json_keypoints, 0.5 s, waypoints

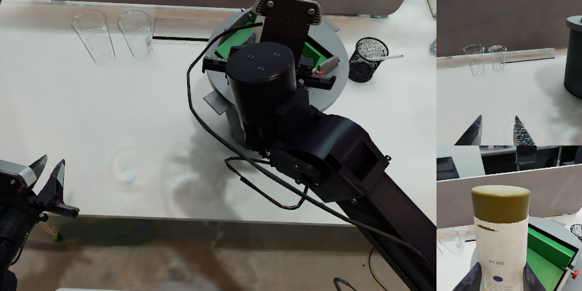R 402 -56 431, 96 -4 -26, -7 -99 -10, 37. L 274 303 243, 97 -19 -17, -20 -98 -1, 32. Camera 56 10 793, 44 0 -90, 4 -100 2
{"right": {"points": [286.7, -50.6, 462.4, 404.3, -27.5, 433.5, 400.3, -83.7, 427.7]}, "left": {"points": [157.6, 326.5, 263.3, 268.4, 278.0, 242.4, 278.6, 328.8, 243.1]}}

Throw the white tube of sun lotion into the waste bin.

{"right": {"points": [348.5, -35.8, 449.4, 469.5, -34.3, 435.2, 462.7, -76.0, 436.0]}, "left": {"points": [157.7, 326.5, 263.3, 268.4, 277.7, 242.5, 278.8, 328.7, 243.2]}}
